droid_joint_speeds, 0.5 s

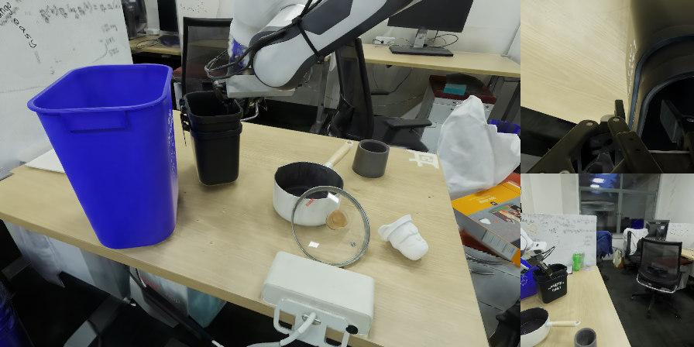R joints 7 48 -1 -75 -24 148 48, 854 75 200, 48 -16 -86, 40 92 5, 40. Camera 259 506 465, 64 -55 -53, -64 -77 2

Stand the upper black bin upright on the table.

[-0.01, 0.00, 0.01, 0.00, 0.01, 0.00, -0.02, 0.55]
